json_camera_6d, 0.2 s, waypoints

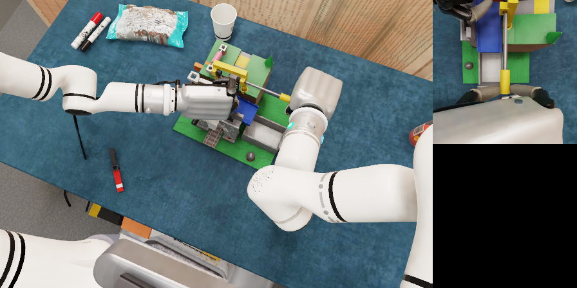R 166 -94 623, -22 10 97, 44 -88 19, 13, tips -4 78 123, -2 116 129, -9 86 77, -27 86 72, -46 90 69. L 20 -130 667, 38 -56 74, 90 41 -16, 10, tips -2 79 132, 0 114 138, 10 86 85, 28 87 81, 46 93 78. Camera 767, 0 -30 -95
{"right": {"position": [0.166, -0.094, 0.623], "rotation": [-0.873, -0.465, -0.149, 0.436, -0.879, 0.190], "gripper": 0.013, "thumb": [-0.004, 0.078, 0.123], "index": [-0.002, 0.116, 0.129], "middle": [-0.009, 0.086, 0.077], "ring": [-0.027, 0.086, 0.072], "little": [-0.046, 0.090, 0.069]}, "left": {"position": [0.020, -0.130, 0.667], "rotation": [0.211, -0.722, -0.659, 0.899, 0.408, -0.158], "gripper": 0.010, "thumb": [-0.002, 0.079, 0.132], "index": [0.000, 0.114, 0.138], "middle": [0.010, 0.086, 0.085], "ring": [0.028, 0.087, 0.081], "little": [0.046, 0.093, 0.078]}}

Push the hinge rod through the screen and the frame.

{"right": {"position": [0.163, -0.094, 0.624], "rotation": [-0.874, -0.461, -0.154, 0.429, -0.881, 0.198], "gripper": 0.000, "thumb": [-0.004, 0.078, 0.123], "index": [-0.002, 0.116, 0.129], "middle": [-0.009, 0.086, 0.077], "ring": [-0.027, 0.086, 0.072], "little": [-0.046, 0.090, 0.069]}, "left": {"position": [0.020, -0.129, 0.666], "rotation": [0.222, -0.727, -0.650, 0.900, 0.409, -0.150], "gripper": 0.000, "thumb": [-0.002, 0.078, 0.132], "index": [0.000, 0.114, 0.138], "middle": [0.010, 0.086, 0.085], "ring": [0.028, 0.087, 0.081], "little": [0.046, 0.093, 0.078]}}
